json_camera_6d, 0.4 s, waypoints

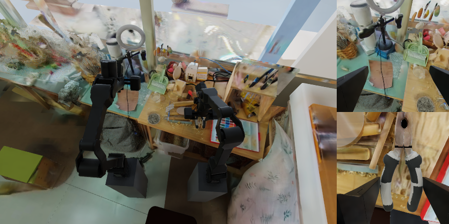R 176 44 1027, -1 51 86, 100 1 0, 54. L -210 -155 858, 6 -37 93, 100 7 -4, 86. Camera 1039, 0 -51 -86
{"right": {"position": [0.176, 0.044, 1.027], "rotation": [0.010, -0.862, 0.507, 1.000, 0.014, 0.003], "gripper": 0.054}, "left": {"position": [-0.210, -0.155, 0.858], "rotation": [0.053, -0.928, -0.369, 0.997, 0.073, -0.040], "gripper": 0.086}}

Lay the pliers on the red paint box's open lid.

{"right": {"position": [0.177, 0.044, 1.027], "rotation": [0.013, -0.862, 0.507, 1.000, 0.018, 0.006], "gripper": 0.014}, "left": {"position": [-0.210, -0.155, 0.858], "rotation": [0.054, -0.928, -0.369, 0.996, 0.073, -0.040], "gripper": 0.086}}
